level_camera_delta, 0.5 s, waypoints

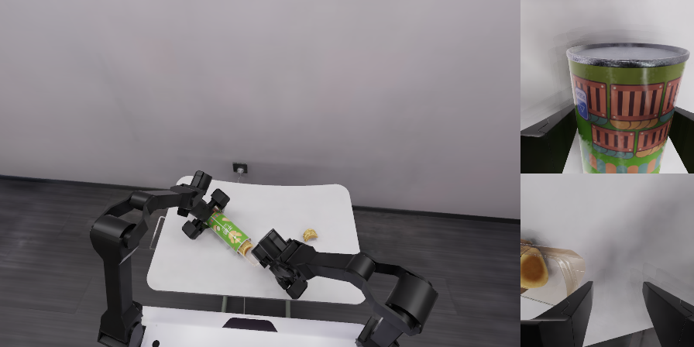R 49 846 276, -25 94 23, 69 34 -64, 42. L -156 859 465, 27 94 21, 65 -34 68, 65. Camera 890, 1 78 62, 100 -1 0

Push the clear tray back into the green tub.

R480503519500500500501 L500500500500500500493
